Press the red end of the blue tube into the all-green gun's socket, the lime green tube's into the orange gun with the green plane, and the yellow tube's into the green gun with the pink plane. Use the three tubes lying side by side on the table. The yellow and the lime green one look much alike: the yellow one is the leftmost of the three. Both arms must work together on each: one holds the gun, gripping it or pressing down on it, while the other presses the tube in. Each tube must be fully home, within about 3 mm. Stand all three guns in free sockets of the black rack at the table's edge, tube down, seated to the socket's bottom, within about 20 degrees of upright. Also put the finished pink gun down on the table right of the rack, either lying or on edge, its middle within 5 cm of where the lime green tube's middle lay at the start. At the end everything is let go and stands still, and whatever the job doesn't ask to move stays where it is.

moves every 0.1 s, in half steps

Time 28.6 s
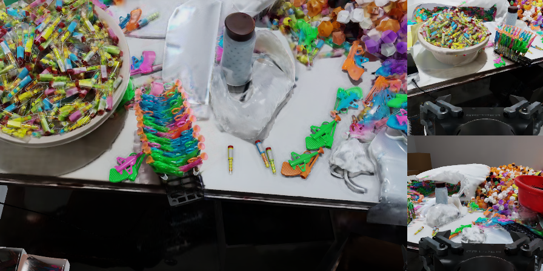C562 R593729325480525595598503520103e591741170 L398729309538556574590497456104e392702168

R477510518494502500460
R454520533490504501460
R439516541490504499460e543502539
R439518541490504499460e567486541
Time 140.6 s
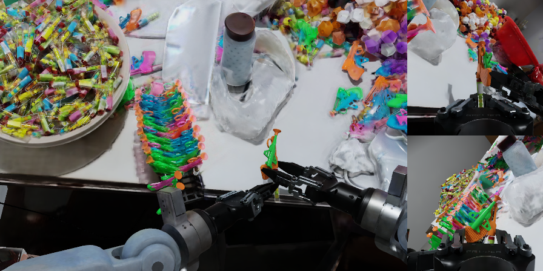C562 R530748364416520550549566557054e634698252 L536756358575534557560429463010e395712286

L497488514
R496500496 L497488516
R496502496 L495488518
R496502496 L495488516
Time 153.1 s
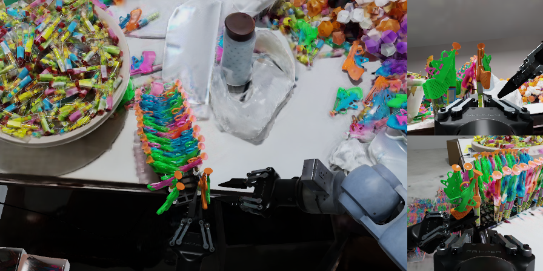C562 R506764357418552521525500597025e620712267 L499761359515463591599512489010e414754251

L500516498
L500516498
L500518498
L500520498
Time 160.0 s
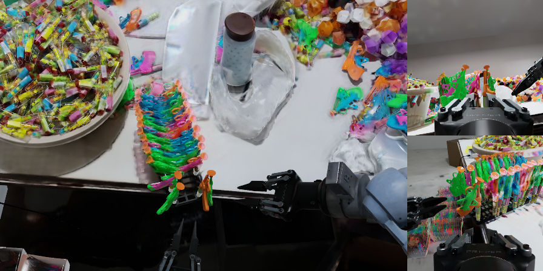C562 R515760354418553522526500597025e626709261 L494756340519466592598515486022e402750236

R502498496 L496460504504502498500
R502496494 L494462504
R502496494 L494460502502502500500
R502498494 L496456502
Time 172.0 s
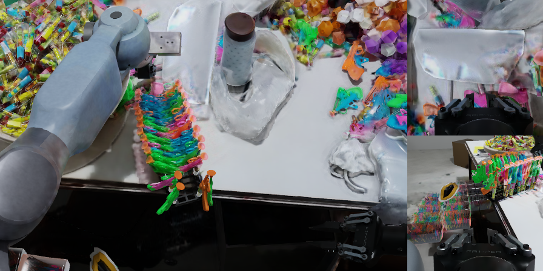C562 R547751330418552521525500597025e641693231 L473761431509589545499546411022e437671314

L502496502
L502496502
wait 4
L502510504
L503520508
L499528508500498500500
L497526508
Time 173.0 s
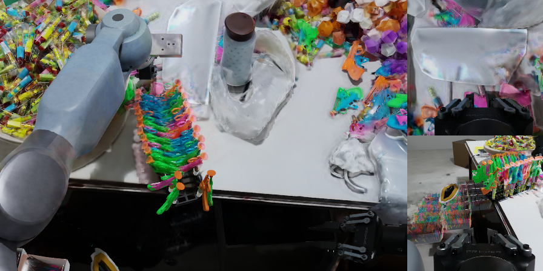C562 R546751330418552521525500597025e641693231 L474764432509588546499546411022e439674314

L499522508
L500518506
L498516504
L498514506
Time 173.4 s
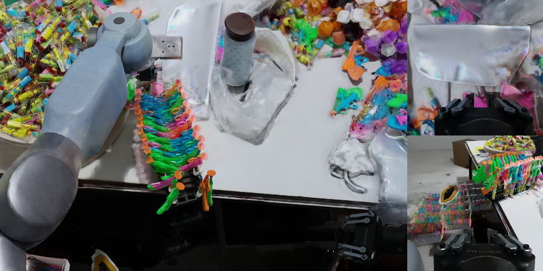C562 R546751330418552521525500597025e641693231 L474767433509588546500546411022e441677315

L500514506
L500514504500498500500
L498514504
L498512504
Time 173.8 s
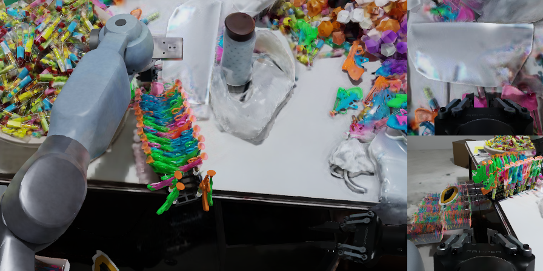C562 R546751330418552521525500597025e641693231 L474769435509588546500546411022e444680315

L500508502
L500508502
L502510502
L500512502
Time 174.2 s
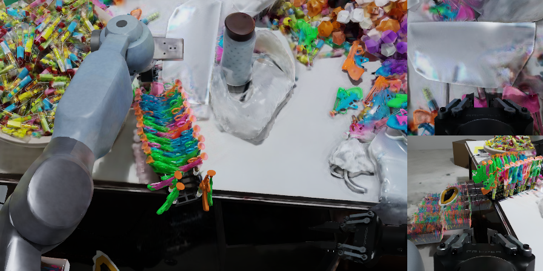C562 R546751330418552521525500597025e641693231 L474771435509588546500546411022e446682315

L500512504
L500510504
L500510502e504518500
L498510500500500500495
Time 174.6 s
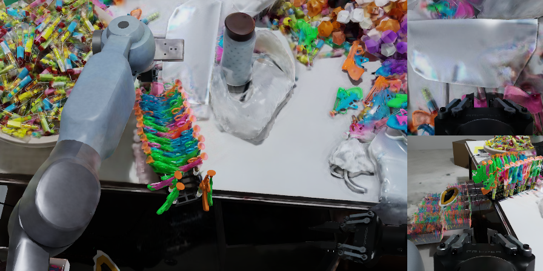C562 R546751330418552521525500597025e641693231 L474772436508588547499547412021e448685315

L504512498500498498495
L498514498500498500493
L498514496498500500495
L498512496498500500484
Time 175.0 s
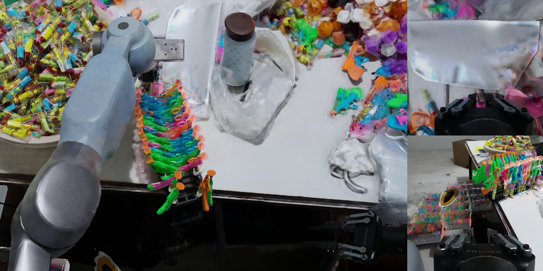C562 R546751330418552521525500597025e641693231 L474773437509588547500547412014e448686315

L498510496498500500486
L498510494498500500488
L498512494498500500488
L500510494498500500488
L500508494
L500508494
L500510494
L500510494
L500510494
L500510494
L500510494
L500508494
L500508494
L500508494
L500508494
L500508494
L500508494
L500508494
L500504496
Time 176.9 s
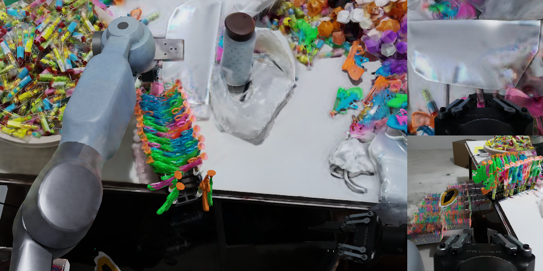C562 R546751330418552521525500597025e641693231 L474773437509588547500547412013e449686315

L500500500500500500490
L494500504504492502490
L491500509506484504490
L490500507504486502490
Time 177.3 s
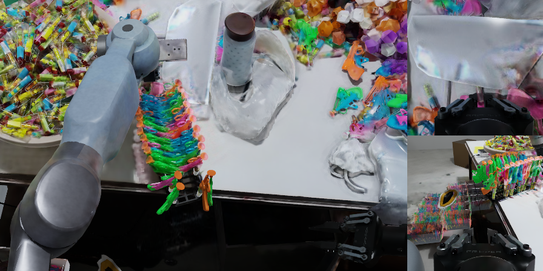C562 R546751330418552521525500597025e641693231 L473773438504587550506549413012e448686315

L488498507504488502490
L490498507506488502490
L492498507504488502490
L492498507504490502490
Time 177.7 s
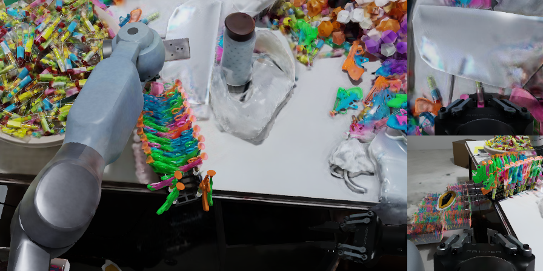C562 R546751330418552521525500597025e641693231 L471773439499585552512552415012e448686315

L492498507504490502490
L494498506504490502490
L495498508504488502490
L495498508506488502490
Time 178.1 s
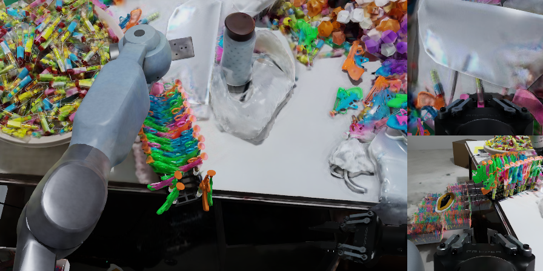C562 R546751330418552521525500597025e641693231 L469773441493583555518555418012e450687315

L494498506504492502490
L496498504502494502490
L492496507504490502490
L491496509506488502490
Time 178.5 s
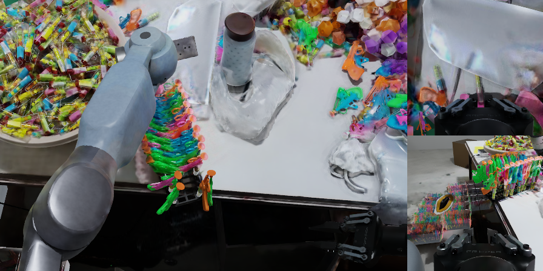C562 R546751330418552521525500597025e641693231 L468772442488582556522557421011e452688315

L493496509504490502490
L496496506502494500490
L496496504
L494496502
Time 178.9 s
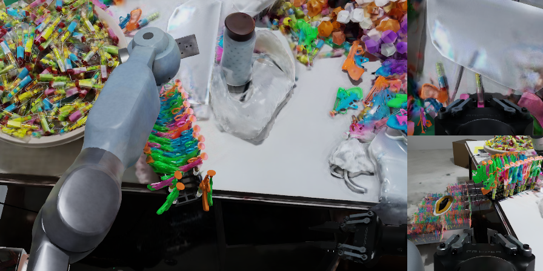C562 R546751330418552521525500597025e641693231 L467772442486581557525558423011e455689315

L498496502
L500496502
L500496502
L500496502
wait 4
L499490510506496498490
L499482518512492493490
L497480520511492491490
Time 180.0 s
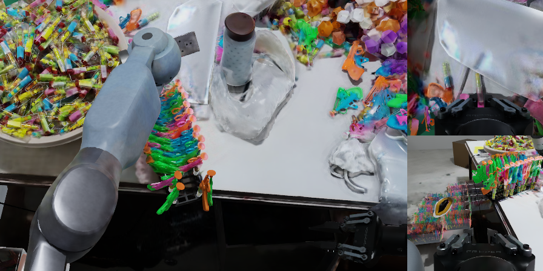C562 R546751330418552521525500597025e641693231 L468770445487579560530561427011e453689315

L495480520511492489490
L497478520511492489490
L495480518509492491490
L499480520509494491490
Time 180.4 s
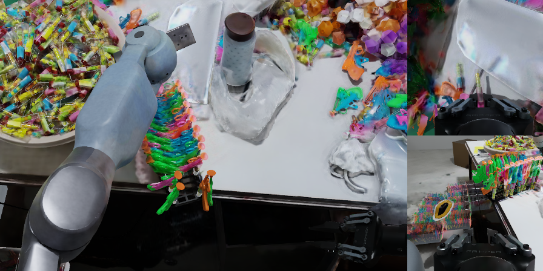C562 R546751330418552521525500597025e641693231 L467766449489575566538564433011e451689315

L499480520511492491490
L507482514508496493490
L512484505504500496490
L516480505
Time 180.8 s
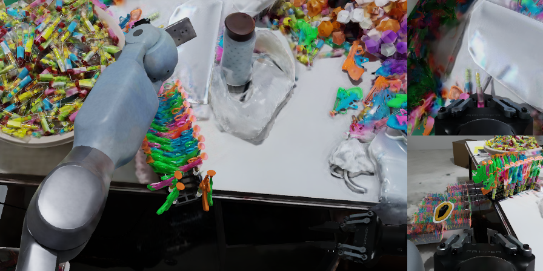C562 R546751330418552521525500597025e641693231 L469762451490572569542566437011e451688315

L510484503
L514484503502500500490
L518482503502502498490
L524478504
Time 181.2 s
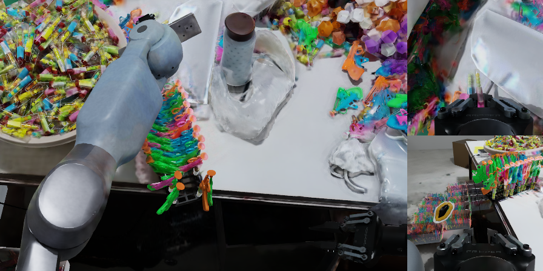C562 R546751330418552521525500597025e641693231 L472759452491571569543566438011e452687315

L520480503
L520478503502502500490
L518476503
L520474503504502500490
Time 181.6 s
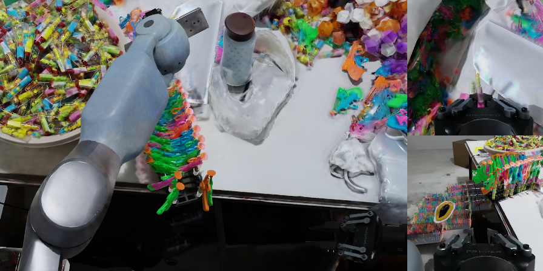C562 R546751330418552521525500597025e641693231 L477755452492571570542566438011e453685315

L518478503
L514478501
L508472501500502498490
L510468503
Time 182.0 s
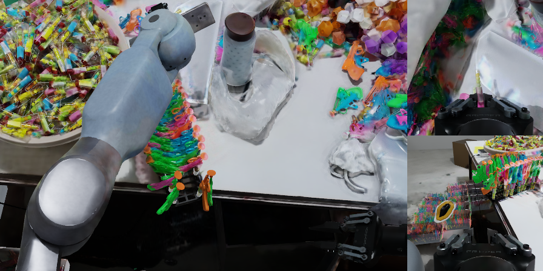C562 R546751330418552521525500597025e641693231 L480751452494570571542566438011e453683315

L508470503
L504480502
L506478502
L506474502500502500490
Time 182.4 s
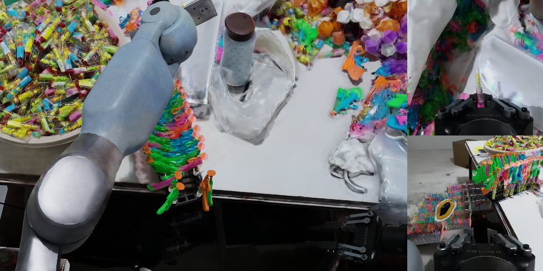C562 R546751330418552521525500597025e641693231 L481747453494570571542566438011e453680315

L508468501
L506468502
L502478502502502502490
L498488502
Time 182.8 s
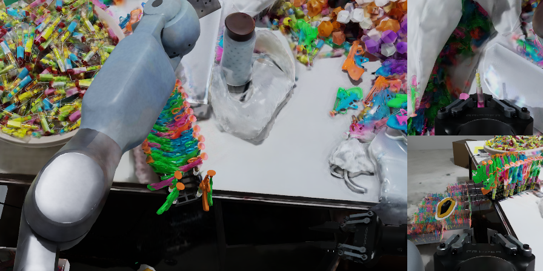C562 R546751330418552521525500597025e641693231 L483741453496570571542566438011e453677315

L496498500
L494498502
L494498502
L494498502
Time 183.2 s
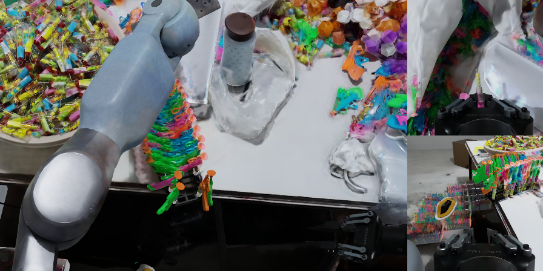C562 R546751330418552521525500597025e641693231 L483741453495570572542566438011e453677315

hold
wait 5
L512488497500504500490e500492500
L545458489498512500490e498468498
L584420472498524502490e492438497
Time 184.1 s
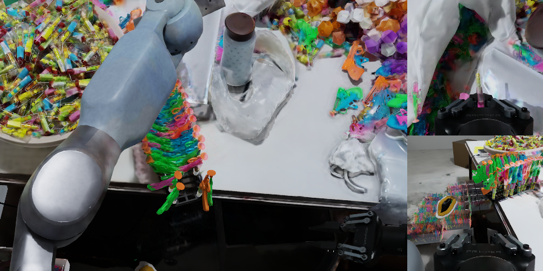C562 R546751330418552521525500597025e641693231 L489736451499571571537566435011e452672315

L613390452498534506490e485410491
L623384421495540508490e481390481
L608390394491542515490e476378472
L583406370490542521490e473374460
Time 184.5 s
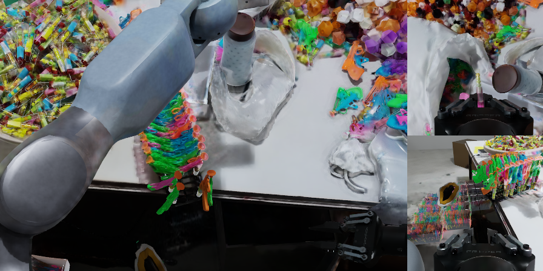C562 R546751330418552521525500597025e641693231 L512714433513575565512564424011e449652311

L555430352486538523490e470376450
L523454344484532525490e472384442
L495472352484524525490e474398440
L474486372484518525490e478418443
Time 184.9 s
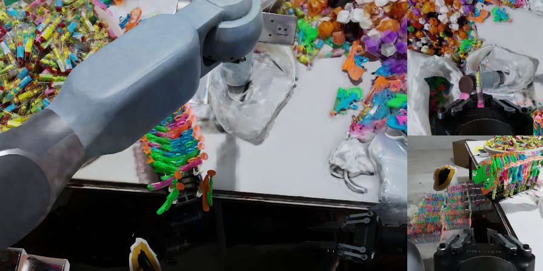C562 R546751330418552521525500597025e641693231 L516706403512584552485554417011e444630300

L471494400487512519490e483440453
L477498439493506511490e488464471
L488500475496502504490e493486486
L496502494
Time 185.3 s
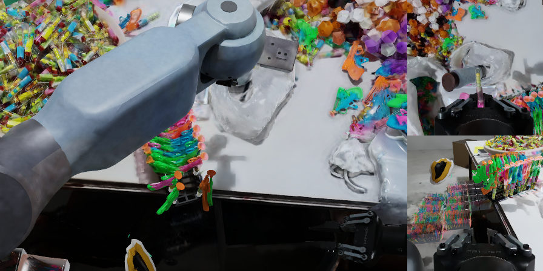C562 R546751330418552521525500597025e641693231 L512705392508587548478548415011e442623295

hold
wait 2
L504514496500502500490e496508506
L517548489496508502490e494530523
L534596477492516503490e493560543
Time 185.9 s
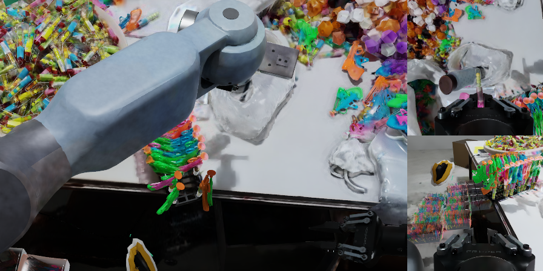C562 R546751330418552521525500597025e641693231 L514711391508588547474547416011e441628298

L551636462488520503490e488590559
L564656449488524501490e485618565
L577662434488526495490e482638561
L577654430489524491490e478650552
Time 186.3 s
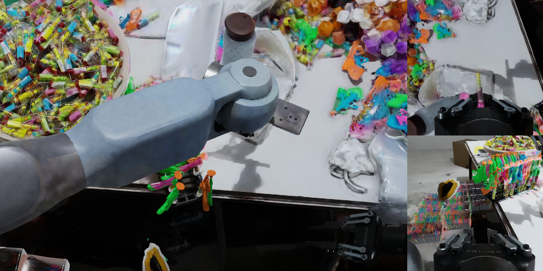C562 R546751330418552521525500597025e641693231 L526741383515590540460543419011e438651309

L573638430491520489490e479656538
L565620435495516484490e478654522
L554598444497512484490e477640508
L541574455497506486490e482620497
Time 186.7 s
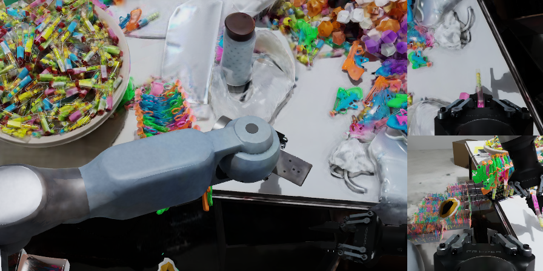C562 R546751330418552521525500597025e641693231 L536761374526589537455545423011e434677314

L530552466497504488490e485592493
L516530479499502492490e489556493
L507512491e494522496
L504500498
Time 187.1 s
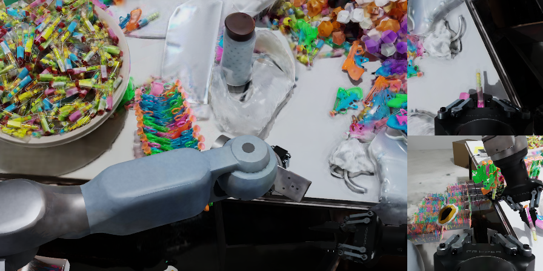C562 R546751330418552521525500597025e641693231 L540769369531588536456547424011e432689312

L502496502
hold
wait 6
L500504500
L500508500
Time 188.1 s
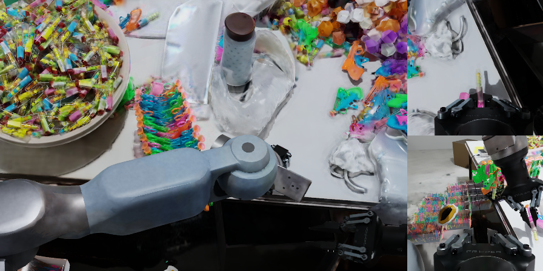C562 R546751330418552521525500597025e641693231 L540768369531588536456547424011e432689312

L500512498
L500512500
L498512500
L500510500
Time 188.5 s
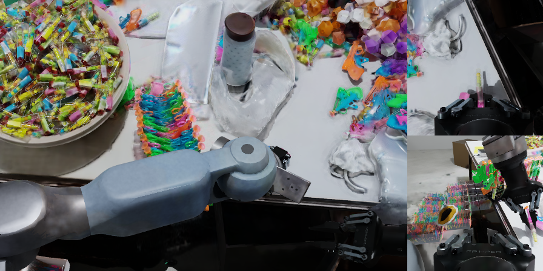C562 R546751330418552521525500597025e641693231 L540770369531588536456547424011e432690312

L500510498
L500512498
L502514498
L500514498
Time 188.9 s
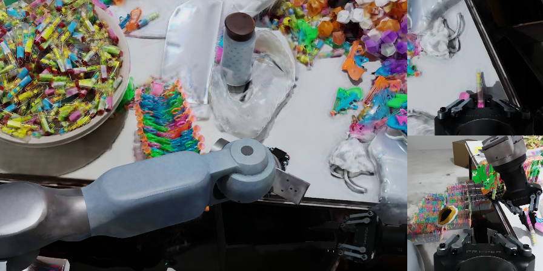C562 R546751330418552521525500597025e641693231 L540771369531588537456547423011e432691312

L502514498
L502510498
L502506498
hold
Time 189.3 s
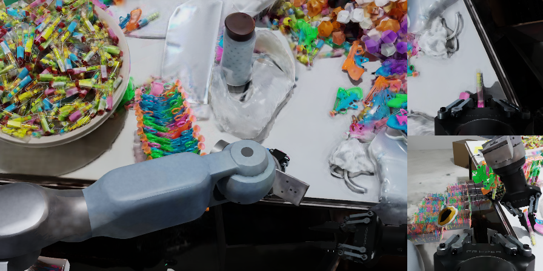C562 R546751330418552521525500597025e641693231 L540773369531588536456547424011e432692312

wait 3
L500502498500500500514
L498502498500500500505
L498500498498500500507
L498498498
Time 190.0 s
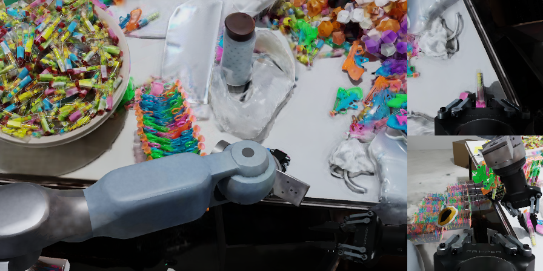C562 R546751330418552521525500597025e641693231 L540773369531588537456548424017e432692312

L496488494
L493476492
L496474496
L496472498502498500512
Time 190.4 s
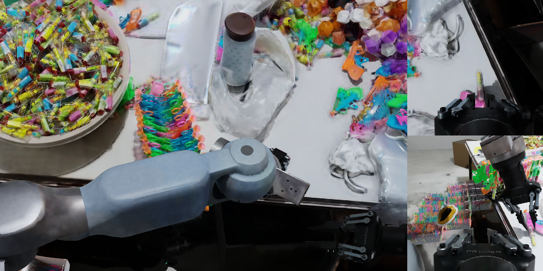C562 R546751330418552521525500597025e641693231 L539770368531588536456547423021e431690312

L494470494500500500511
L493466492500500498508
L492464497
L493466492e490470501
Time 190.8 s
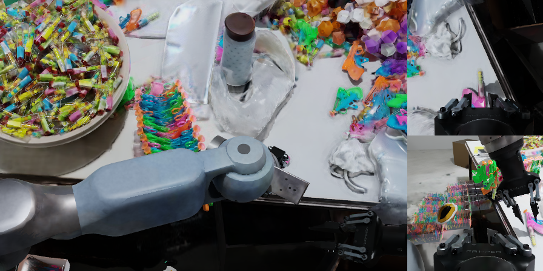C562 R546751330418552521525500597025e641693231 L538764366531588536456547423030e429687312

L494464494e490468501
L492474501
L492476497
L493472492
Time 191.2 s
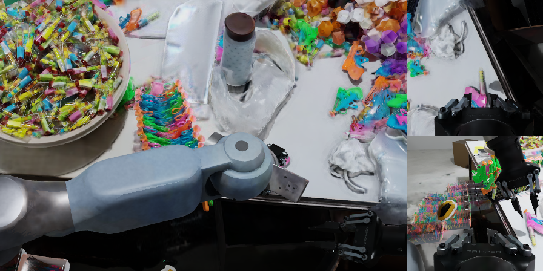C562 R546751330418552521525500597025e641693231 L537760366531588536456547423030e428683312

L494466494
L494466494
L494466494
L494464494e492466497
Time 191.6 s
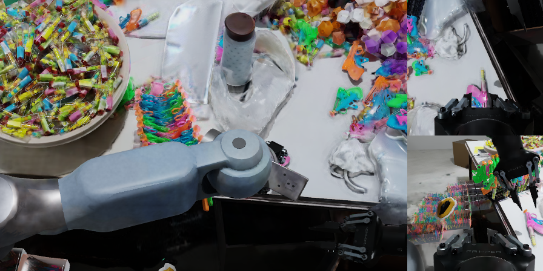C562 R546751330418552521525500597025e641693231 L536754364531588536456547423030e426680312

L496472496e494468498
L494484502
L496496500
L496498500
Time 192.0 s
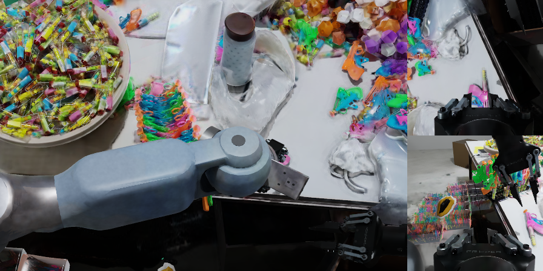C562 R546751330418552521525500597025e641693231 L536751364531588536456547423030e426676312

L496498500
L496498500
L498498500
hold
